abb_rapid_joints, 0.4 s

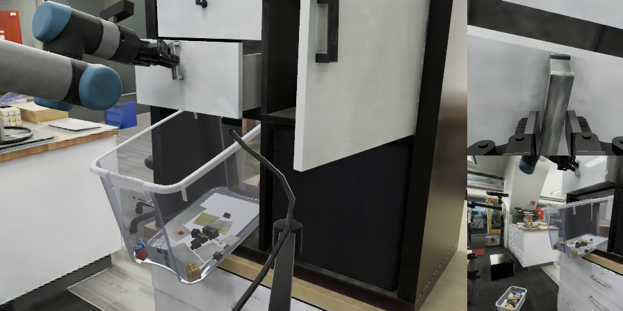R joints -189 -87 105 -180 -89 -17, 676 27 475, 94 -14 -31, -5 -96 28, 18. Camera -113 -741 570, 77 57 -28, 59 -80 0
MoveAbsJ [-189.4,-86.7,104.7,-180.0,-89.3,-17.4], vmax, fine, tool0;
g_MoveTo 18.4;

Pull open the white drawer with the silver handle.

MoveAbsJ [-189.7,-87.6,105.7,-180.5,-89.1,-17.6], vmax, fine, tool0;
g_MoveTo 47.3;
